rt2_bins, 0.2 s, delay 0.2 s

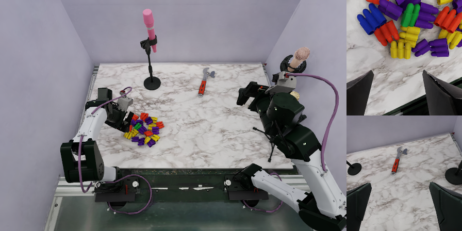R 242 -251 403, 99 -4 -15, -7 -98 -18, 87. L 262 292 98, 29 -27 -92, -48 -87 10, 70. Camera -174 46 947, 51 -1 -86, -1 -100 0

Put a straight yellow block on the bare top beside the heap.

0 128 128 128 128 128 128 0 128 128 128 129 127 128 52
